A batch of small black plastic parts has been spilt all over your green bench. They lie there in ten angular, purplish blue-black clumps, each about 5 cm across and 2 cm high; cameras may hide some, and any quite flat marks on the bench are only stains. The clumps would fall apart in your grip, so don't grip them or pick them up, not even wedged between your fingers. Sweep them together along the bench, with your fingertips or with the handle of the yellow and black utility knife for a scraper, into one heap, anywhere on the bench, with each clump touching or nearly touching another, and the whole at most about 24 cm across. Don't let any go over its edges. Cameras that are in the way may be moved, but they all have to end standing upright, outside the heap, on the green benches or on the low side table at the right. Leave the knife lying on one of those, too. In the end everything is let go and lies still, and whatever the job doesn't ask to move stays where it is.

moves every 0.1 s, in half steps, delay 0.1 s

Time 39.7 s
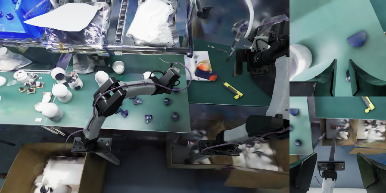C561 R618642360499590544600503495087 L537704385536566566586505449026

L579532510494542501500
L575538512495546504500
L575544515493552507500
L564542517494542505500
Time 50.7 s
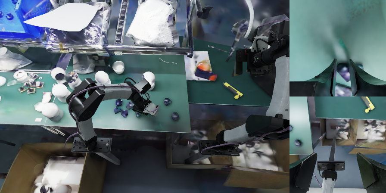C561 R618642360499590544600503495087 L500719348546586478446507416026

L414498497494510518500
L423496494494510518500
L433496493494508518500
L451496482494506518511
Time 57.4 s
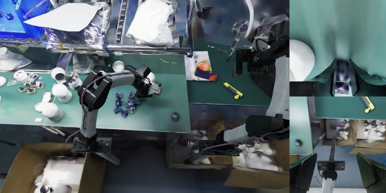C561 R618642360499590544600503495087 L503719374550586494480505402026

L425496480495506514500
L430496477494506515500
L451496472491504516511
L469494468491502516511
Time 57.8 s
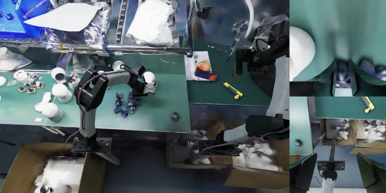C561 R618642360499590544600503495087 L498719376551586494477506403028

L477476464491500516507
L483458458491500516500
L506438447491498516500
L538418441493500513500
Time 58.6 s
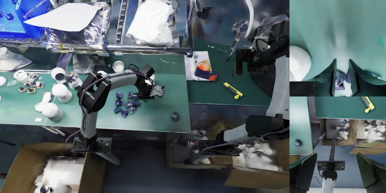C561 R618642360499590544600503495087 L507714367546588489473502404026

L569460449499490504500
L566472449498490506500
L568484448497490508500
L568488451497490508500
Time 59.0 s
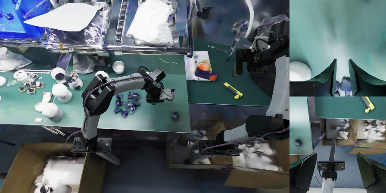C561 R618642360499590544600503495087 L520710360547588490473503404026

L570484452498492506500
L570482452498492506500
L568482451498492506500
L566482449499492509500
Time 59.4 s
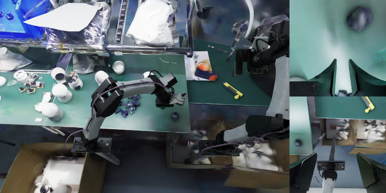C561 R618642360499590544600503495087 L533711353547587489473503404026

L563484447499490509500
L563484447499490509500
L560486447499492509500
L562488449499492509500
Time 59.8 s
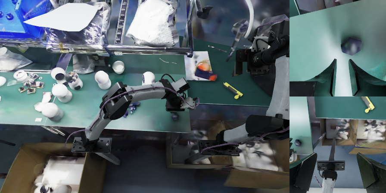C561 R618642360499590544600503495087 L547711347548587489473503404026

L555490451497492510500
L546492454499492512500
L524490463499492512500
L500504473499492512500
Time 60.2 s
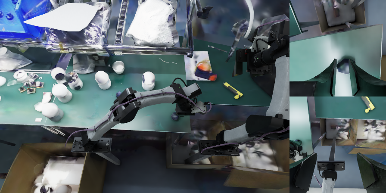C561 R618642360499590544600503495087 L560711341548587489473503404026

L485512479499492512500
L483518485500494510500
L485524484500494510500
L489522485500496507500
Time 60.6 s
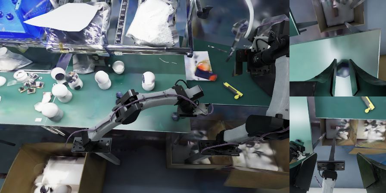C561 R618642360499590544600503495087 L560713339546588489474502403026

L491518486501496506500
L492516487501496506500
L489516487501496506500
L494512488
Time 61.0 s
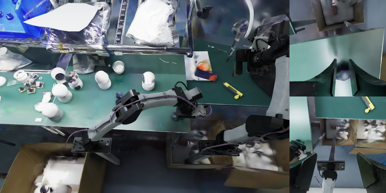C561 R618642360499590544600503495087 L559717339545588489474501403026

L491514489502496504500
L494506488
L494502488502496504500
L494498488501496506500
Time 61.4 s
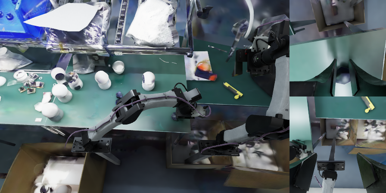C561 R618642360499590544600503495087 L559719339546588489474501403026

L492498487501496506500
L491498489501496506500
L491498489501496506500
L491498489501496506500
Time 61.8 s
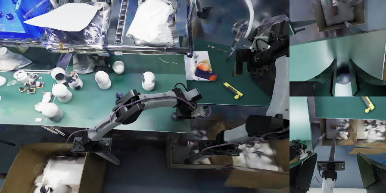C561 R618642360499590544600503495087 L559719339546588490475502403026

L491498489
L491498489
L491498489
L491498489
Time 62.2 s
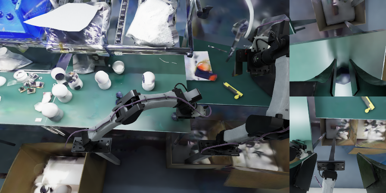C561 R618642360499590544600503495087 L559719339546589491476502403026

L491498489
L479498488499508504500
L468496489499516504500
L452496495499522504500
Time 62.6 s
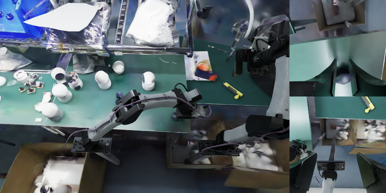C561 R618642360499590544600503495087 L559719339546588491476502403026

L439496503498526506500
L429496510497520508500
L423496521497512508500
L417496526498506506500
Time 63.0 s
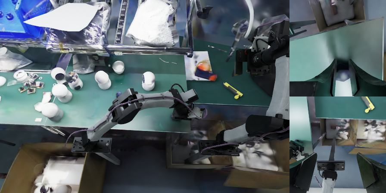C561 R618642360499590544600503495087 L554719338546588487467503405026

L414496529498502506500
L416496528
L418496527499500504500
L418496527
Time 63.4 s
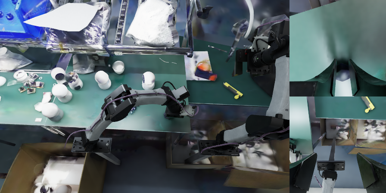C561 R618642360499590544600503495087 L544719342545588486468502405026

L420496526499498504500
L420496526
L418496525
L416496523501498506500
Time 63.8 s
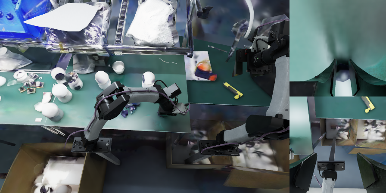C561 R618642360499590544600503495087 L535719345546588487469502405026

L416496523501498506500
L416496523500498507500
L416496523501498506500
L415496522501498506500
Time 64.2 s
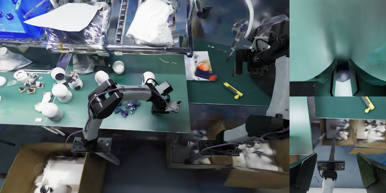C561 R618642360499590544600503495087 L525719348546588488471502404026

L414496519500498507500
L414496519500498507500
L415494518
L412494515
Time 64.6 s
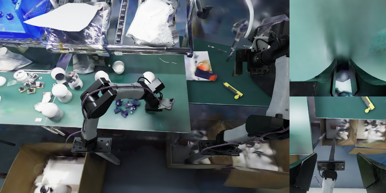C561 R618642360499590544600503495087 L516719351546588489474502404026

L413494514499500504500
L413496511499500504500
L416494511
L421494510501500506500
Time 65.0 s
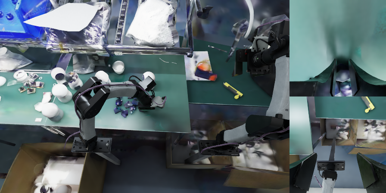C561 R618642360499590544600503495087 L505719354547588490476502403026

L427494509498500506500
L435494505498502506500
L443494503498502506500
L462494495498502506511
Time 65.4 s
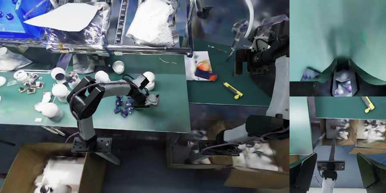C561 R618642360499590544600503495087 L498719357548588491478503403026

L478492489497502508511
L482472487498502506507
L481452486496502505500
L463422493494502501500
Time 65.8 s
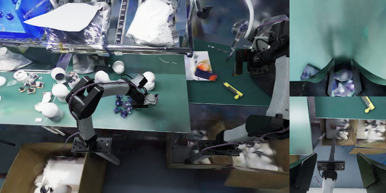C561 R618642360499590544600503495087 L497719357547588491478502403036

L455392504497502493500
L443384521501502488540
L434394523501504486540
L428412514498506486534
